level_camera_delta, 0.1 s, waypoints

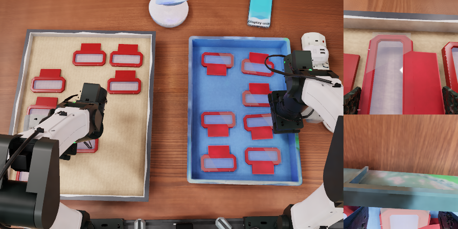R 279 870 258, -2 100 -2, 6 -2 -100, 64. L -332 836 200, -77 63 2, 1 -1 100, 70. Camera 888, -1 95 30, 100 1 0

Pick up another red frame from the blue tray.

R499504496500499500499 L501502497496501499485
